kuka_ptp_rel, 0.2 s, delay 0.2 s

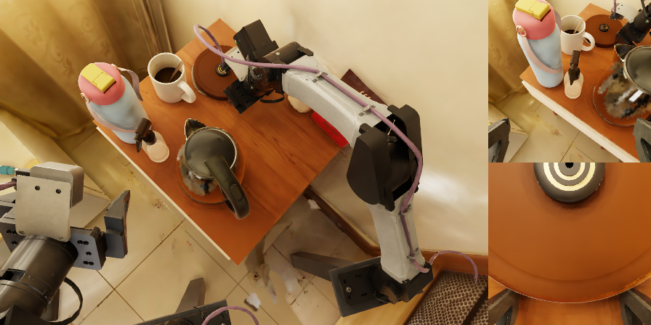R joints 21 144 119 -47 -3 -8, 516 -25 16, 28 16 -95, 49 -87 0, 71. L joints 32 63 70 -61 39 40, 275 275 295, 72 -30 -62, -37 -93 2, 89. Camera 183 127 710, 21 -16 -97, -23 -97 11

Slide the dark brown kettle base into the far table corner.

R: PTP_REL {A1 0.37, A2 -6.87, A3 -7.78, A4 3.13, A5 0.26, A6 1.27}
R: GRIP(70.8)
L: GRIP(89.6)
